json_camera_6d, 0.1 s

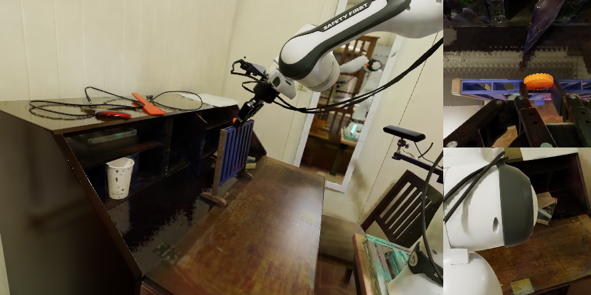R 59 -83 790, -57 67 47, 44 -23 87, 30. Camera 430, 16 -93 -33
{"arm": {"position": [0.059, -0.083, 0.790], "rotation": [-0.690, -0.704, 0.168, 0.442, -0.226, 0.868], "gripper": 0.030}}

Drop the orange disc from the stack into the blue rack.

{"arm": {"position": [0.059, -0.083, 0.790], "rotation": [-0.690, -0.704, 0.170, 0.443, -0.224, 0.868], "gripper": 0.005}}
